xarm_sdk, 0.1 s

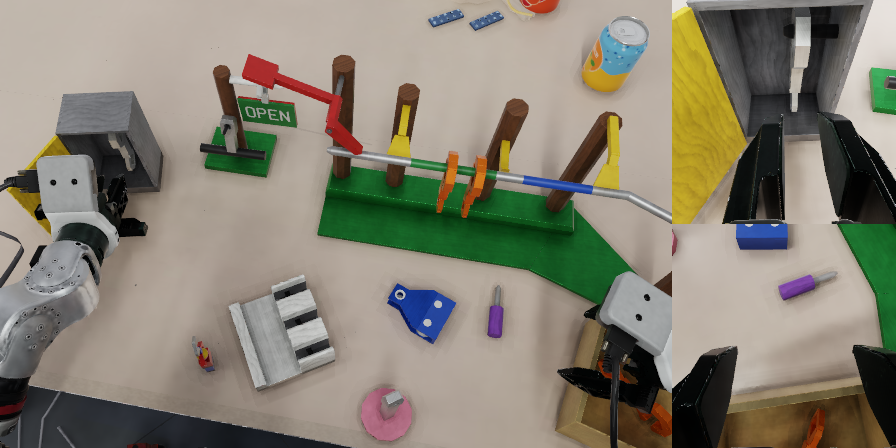R 290 -262 86, 22 61 -76, 94 -34 1, 66. L 363 272 88, 89 24 -38, 26 -96 1, 19. Camera 75 -59 662, 45 10 -89, 22 -97 0
right.set_servo_cartesian([290.0, -261.9, 85.6, 179.4, -40.2, 70.5])
right.set_gripper_position(676)
left.set_servo_cartesian([362.9, 271.6, 88.5, 178.6, -67.7, 16.6])
left.set_gripper_position(190)

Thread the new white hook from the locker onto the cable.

right.set_servo_cartesian([290.0, -261.8, 85.5, 179.4, -40.2, 70.6])
right.set_gripper_position(687)
left.set_servo_cartesian([364.6, 272.0, 87.5, 178.6, -67.7, 16.6])
left.set_gripper_position(183)
